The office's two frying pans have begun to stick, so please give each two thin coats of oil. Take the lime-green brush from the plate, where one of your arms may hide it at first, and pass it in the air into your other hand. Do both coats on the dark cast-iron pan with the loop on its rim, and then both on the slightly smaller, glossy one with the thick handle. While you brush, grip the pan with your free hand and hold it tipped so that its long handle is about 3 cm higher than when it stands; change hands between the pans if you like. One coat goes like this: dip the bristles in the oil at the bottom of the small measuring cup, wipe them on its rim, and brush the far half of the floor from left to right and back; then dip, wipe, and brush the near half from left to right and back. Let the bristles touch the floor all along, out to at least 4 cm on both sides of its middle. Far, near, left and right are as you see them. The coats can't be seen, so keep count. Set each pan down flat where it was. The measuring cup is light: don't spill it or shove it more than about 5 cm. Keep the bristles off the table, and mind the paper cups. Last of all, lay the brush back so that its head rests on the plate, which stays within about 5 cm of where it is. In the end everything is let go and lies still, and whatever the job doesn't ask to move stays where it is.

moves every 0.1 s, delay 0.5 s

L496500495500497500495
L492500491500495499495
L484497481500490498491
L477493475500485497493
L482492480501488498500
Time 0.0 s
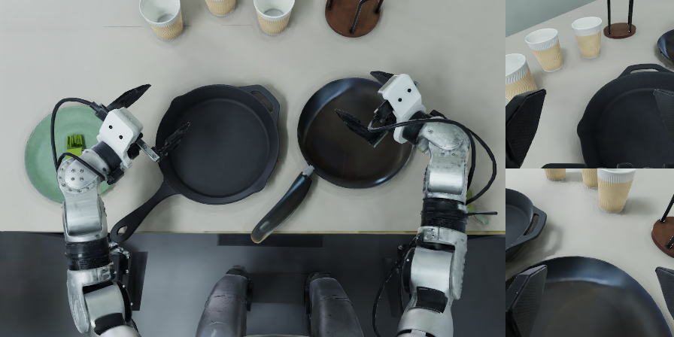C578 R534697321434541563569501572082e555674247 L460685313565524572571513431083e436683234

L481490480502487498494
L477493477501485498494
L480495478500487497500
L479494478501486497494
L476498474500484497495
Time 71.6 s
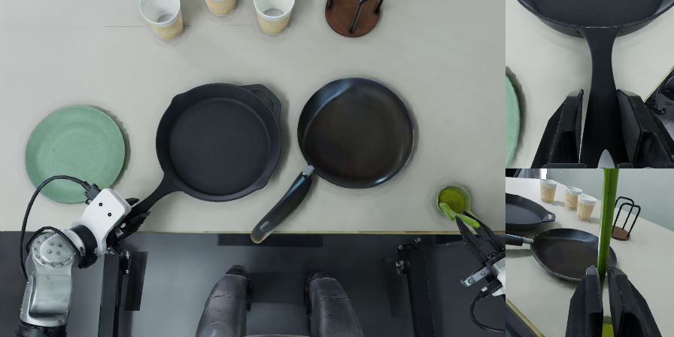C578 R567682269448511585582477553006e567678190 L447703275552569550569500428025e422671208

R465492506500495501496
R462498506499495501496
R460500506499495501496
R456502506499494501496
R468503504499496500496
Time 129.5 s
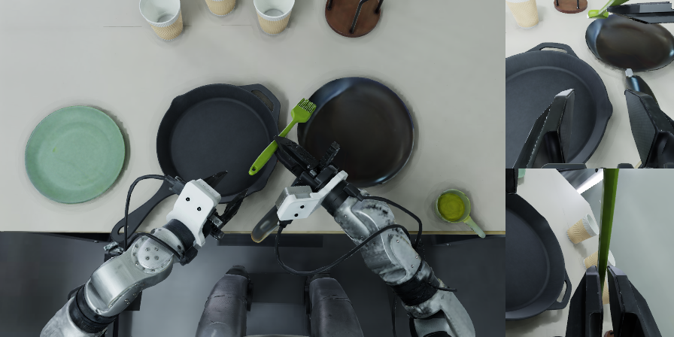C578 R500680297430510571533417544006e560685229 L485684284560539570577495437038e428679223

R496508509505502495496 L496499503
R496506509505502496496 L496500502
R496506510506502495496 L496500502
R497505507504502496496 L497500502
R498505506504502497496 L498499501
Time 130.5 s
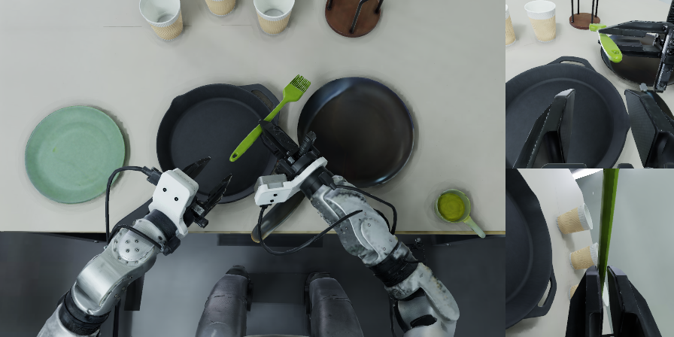C578 R495685305435508576521406527006e555685235 L481682287560534573579494438038e427678221

R500501502
hold
hold
hold
hold
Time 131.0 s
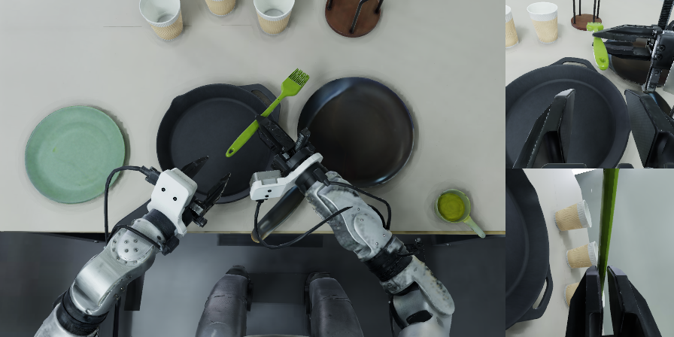C578 R494686308436507577517404523006e553685237 L480681287559534573579495439038e426677221

hold
hold
hold
L506500508499499501500
L512501515
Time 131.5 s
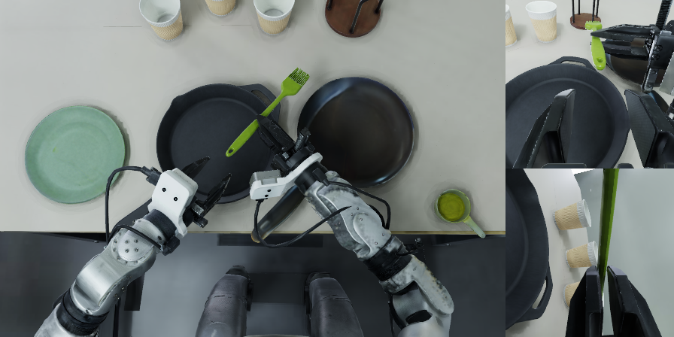C578 R494686308436507577517404523006e553685237 L480682287559534573579494439038e427677222

L511504512
L509508510497499500500
L508505511
L509502512
L507504510
L505503509
L505502508
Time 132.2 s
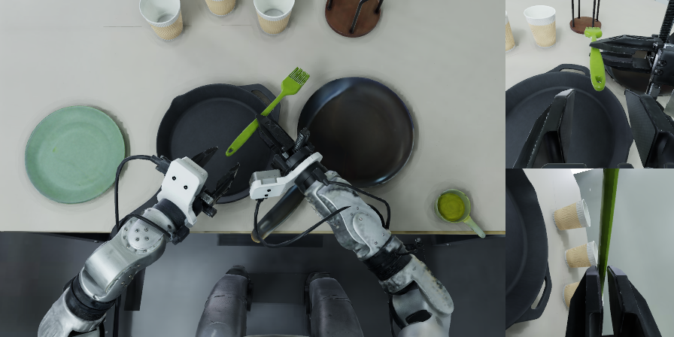C578 R494686308436507577517404522006e553685237 L484682292559535573579494439038e429678227

L505501507
L505501507
L505500507
L503500506
L502500503
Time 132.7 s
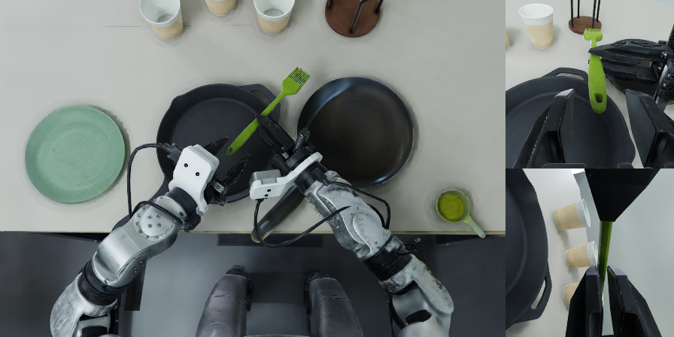C578 R494686308436507577517404522006e553685237 L487682296559535573579493440038e432679232

L501499502
L501497501501500501463
L501497501501500501463
L501498500501500500479
L502498499501501500488
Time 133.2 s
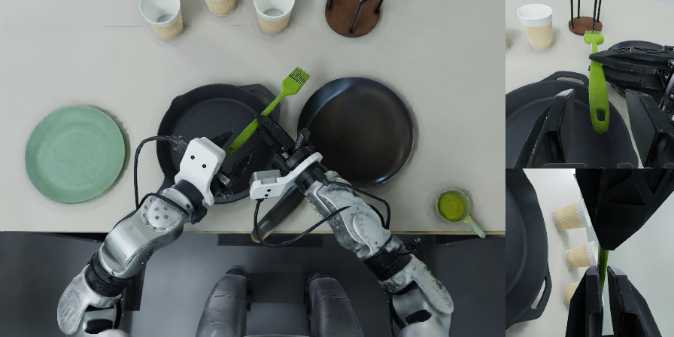C578 R494686308437507577517404522006e553685237 L489683298558536573580493440038e434680234

L502498499501501499488
L502498499500501499488
L502498499
L502499499
L501498500
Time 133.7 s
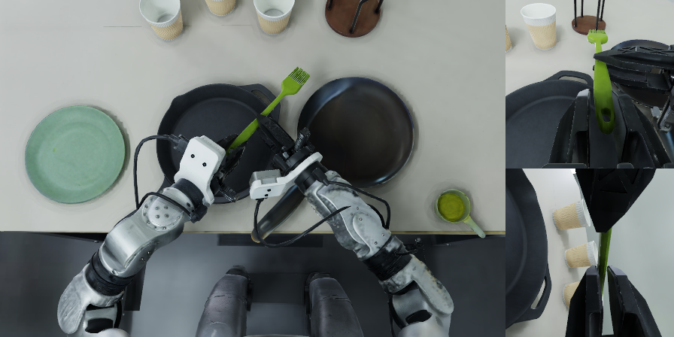C578 R494686308437506577518404522006e553685237 L489683299557536574580494441014e434680234

hold
hold
hold
hold
R500500500500500500530
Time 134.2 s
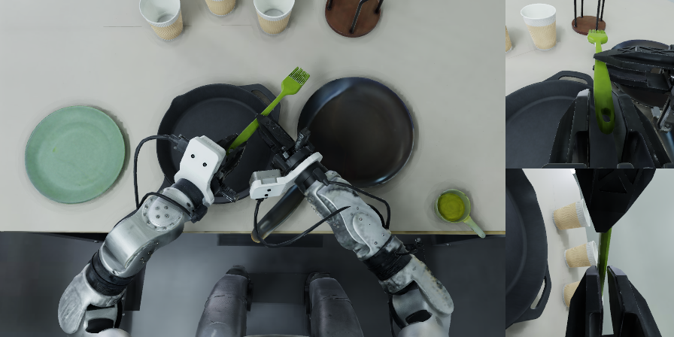C578 R494686308437506577518404522006e553685237 L489683299557536574580494441014e434680234

R499500500500500500530
R500500500500501500521 L498500502
R500499500500501500505 L496502502
L497502502
L497502501
L498502501
R506500495 L498502500
R511500491 L499502500
R522498484 L492502498501498501490
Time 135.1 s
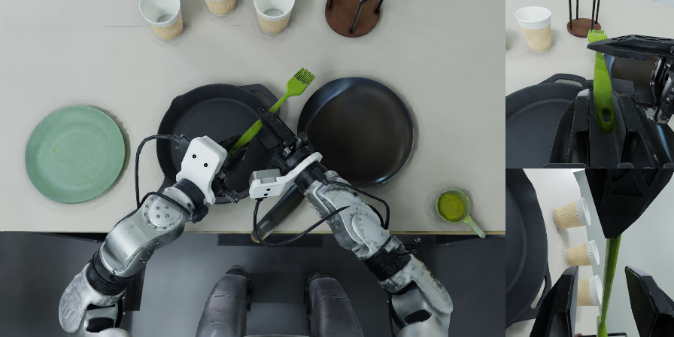C578 R494686308437507577517404522034e553685237 L490682298559535573579493439014e434680235

R529495480 L485502496502496501490
R525494481 L486501495502496500490
R515492486501498501540 L479499493503493500490
R510494491501499501540 L470501490504491500490
R511497492500500501534 L462502488505489500490
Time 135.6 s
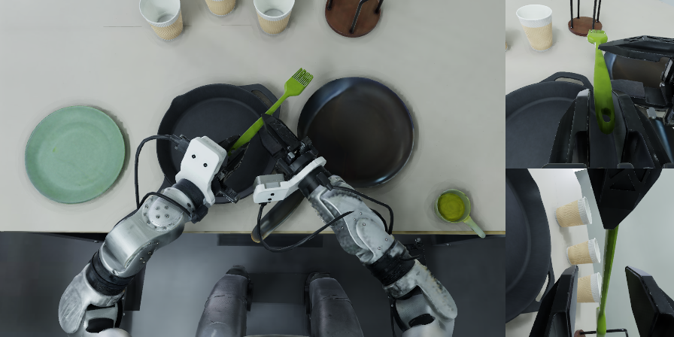C578 R497687305438508578517404523034e556685234 L489683298558536573580493440013e433680233

R508498495500500501516 L475496494505492500490
R505498497500500501506 L476495494506492500490
R502498499 L471499491505491500490
R502500500 L462504487505489501490
R503500500 L473497492506492501490
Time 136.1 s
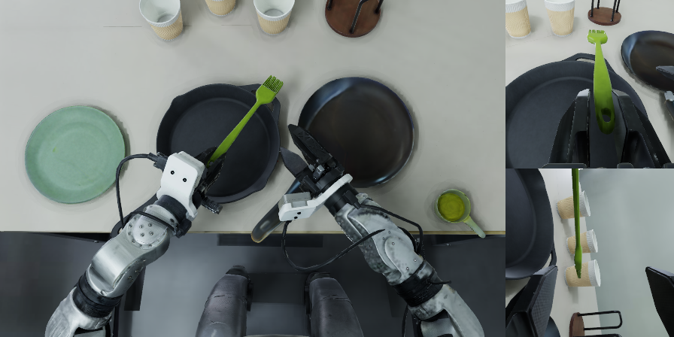C578 R505686299437507577516404522076e563684227 L477687294548536580587494451013e429680223

R503501501 L473498492506492501490
R502501500 L470501490505491500490
L463505486504489500490
L472501491504492501490
L472502491504491501490
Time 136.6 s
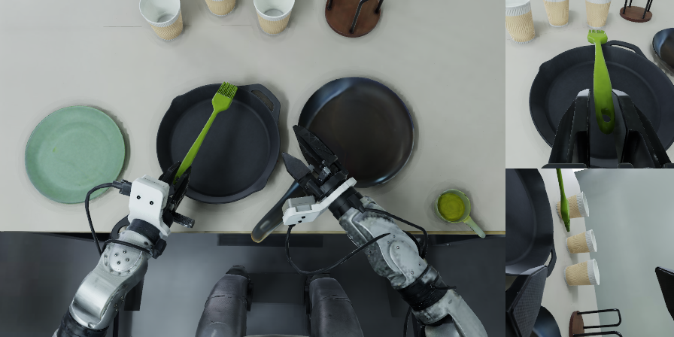C578 R506685298437507577516404522082e564684226 L463689289535533588593496464013e427679209

L469505488504490501490
L463510484504488501490
L473505489504492502490
L473506489503492502490
L470509486503491501490
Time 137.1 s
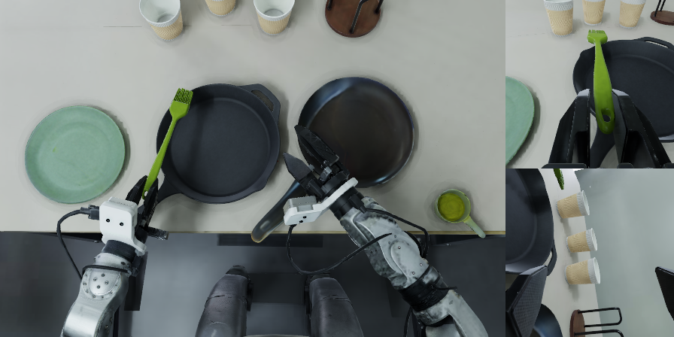C578 R506685298437507577517404522082e564684225 L450691285523528593597498476013e428679197

L463513482503488501490
L473509486502492501490
L476509487501493501490
L477510486501493501490
L476512485501492501490
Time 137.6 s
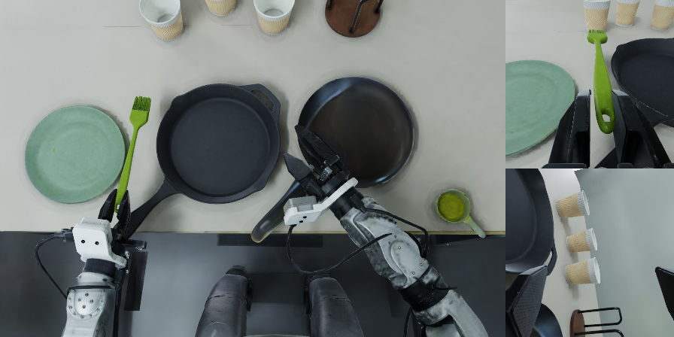C578 R506685298437507577517404522082e564684225 L436695279508524597600498492013e432679190

L480510487501493501490
L484508489500495501490
L488507491500496501490
L490506492500497501490
L492506492
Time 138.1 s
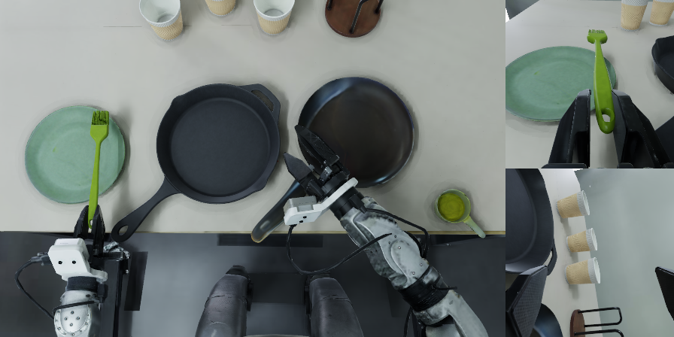C578 R506685298437507577517404522082e564684225 L424699274495520598600499506013e436680186

L493505493500498500490
L493505493499497500490
L493505493
L494504493499498501490
L496504494
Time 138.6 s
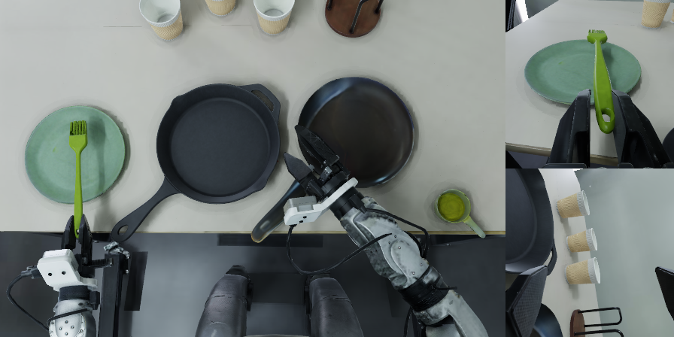C578 R506685298437507577517404522082e564684225 L419702271488518598599499512013e438682185

L499503496
L500502497
L500502497
L500502497
L500502497
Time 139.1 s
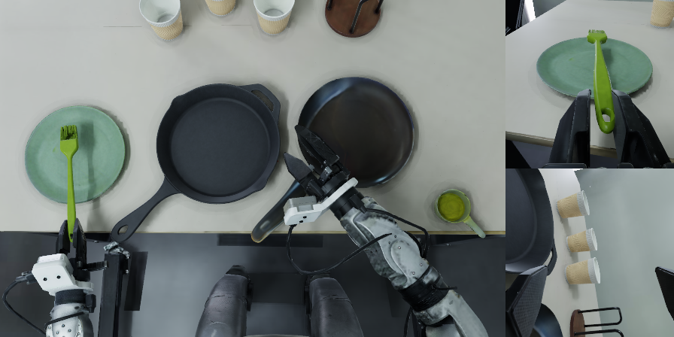C578 R506685298437507577517404522082e564684225 L416703270485518597599499516013e439682184

L500501497
L501501498
hold
hold
hold
hold
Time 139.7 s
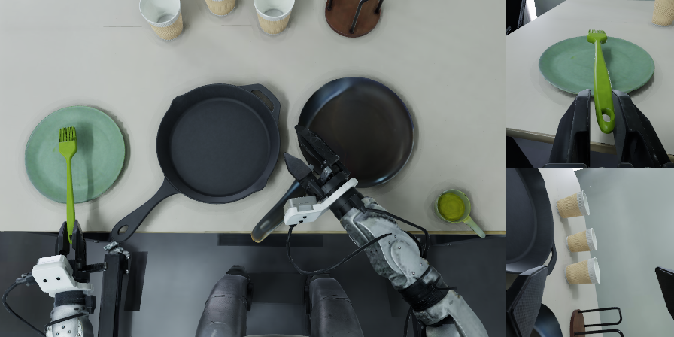C578 R507685298437507577517404522082e564684225 L416703269485518597599500516013e439682184

hold
L500507500
L500513500
L500513500
L500513499
L501511499
L500511500
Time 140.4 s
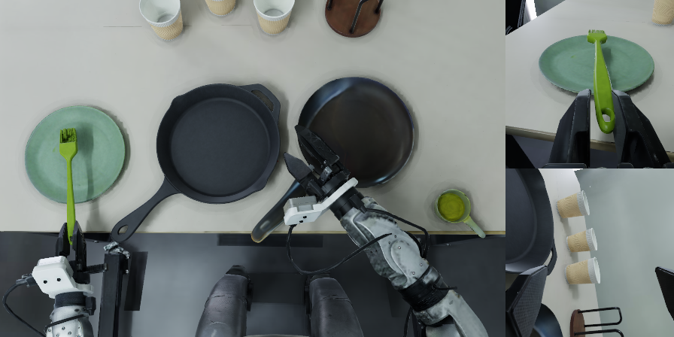C578 R507685298437507577517404522082e564684225 L416703269485518597599500516013e440682184

L501510500500500500490
L501509500
L501509500
L501509500
L501507500
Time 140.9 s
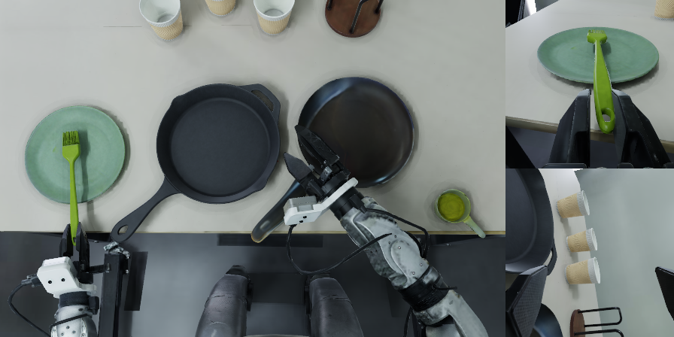C578 R507685298437507577517404522082e564684225 L416708269484518597599500516013e441685186

L501504500
L501502500
L502501501
L502501501
L502501501
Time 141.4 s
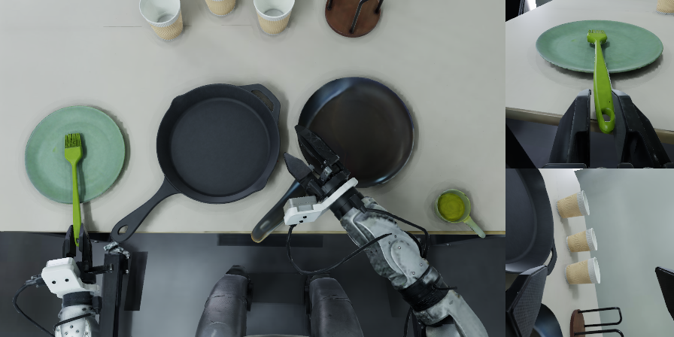C578 R507685298437507577517404522082e564684225 L416711269484518597599500516013e442686187

hold
hold
hold
hold
L500500500500499500524
L500501500500499500524
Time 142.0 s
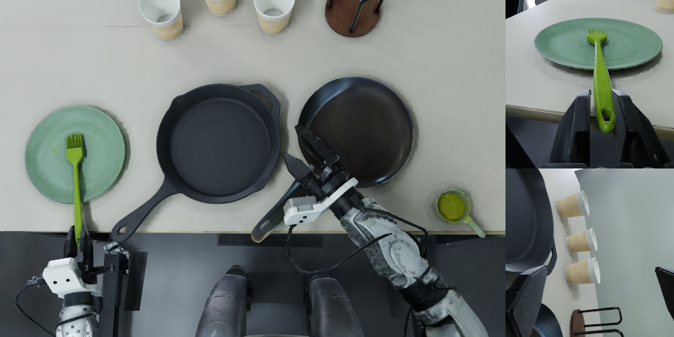C578 R507685298437507577517404522082e564684225 L416712269484518597599500516013e442686187

L500500500500500500518
hold
hold
hold
hold
L499493498
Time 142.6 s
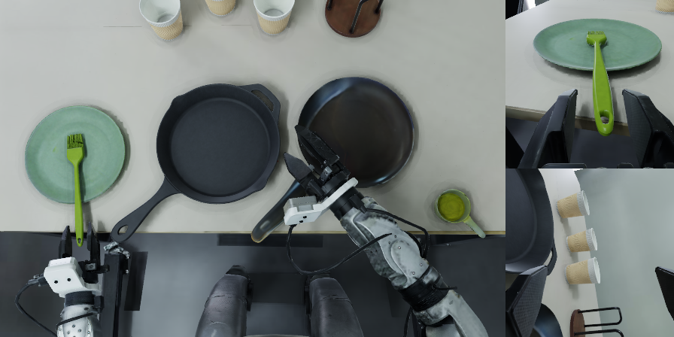C578 R507685298437507577517404522082e564684225 L416712269484518597599500516036e442686187

L500485497
L501466494
L502451493
L503454495502500499540
L502464498503500498540
L499480499502499499532
L499490500501499499512
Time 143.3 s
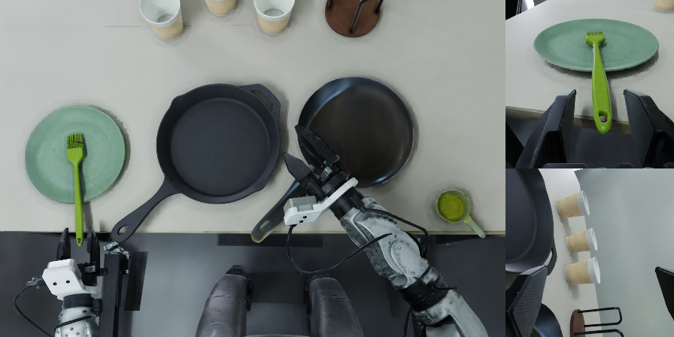C578 R507685298437507577517404522082e564684225 L416708267485520597599501516036e441683184

L498496500
L498497500
L498498500
L498498499
L498499499
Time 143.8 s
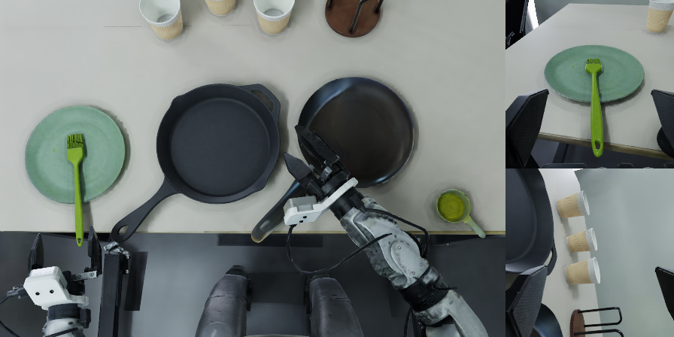C578 R507685298437507577517404522082e564684225 L417695265485518597599500515082e439676179

hold
hold
hold
hold
hold
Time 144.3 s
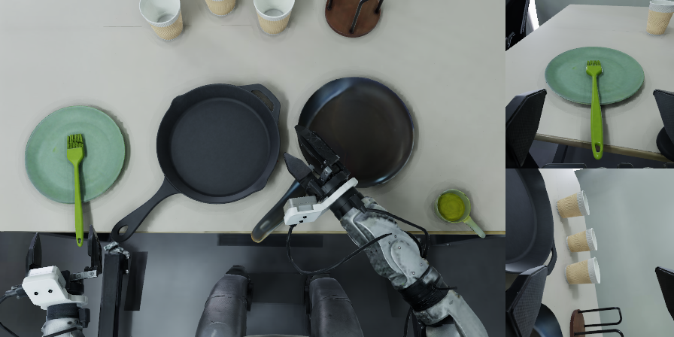C578 R507685298437507577517404522082e564684225 L417695265485518597599500516082e439676179

hold
hold
hold
hold
hold
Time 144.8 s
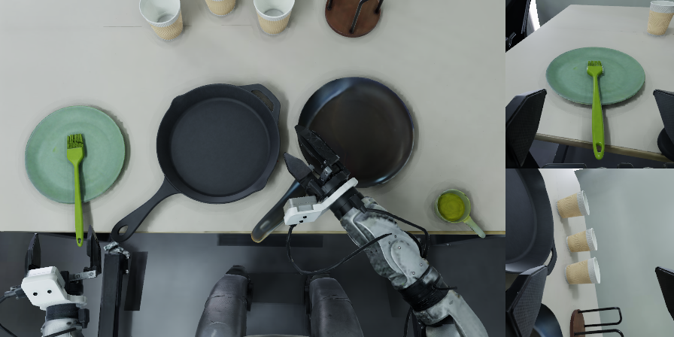C578 R507685298437507577517404522082e564684225 L417694265484518597599500516082e439676179

hold
hold
hold
hold
hold
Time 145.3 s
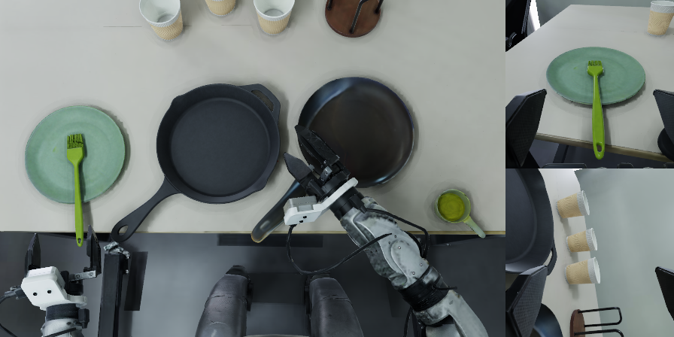C578 R507685298437507577517404522082e564684225 L417695265484518597599500516082e439676179

done
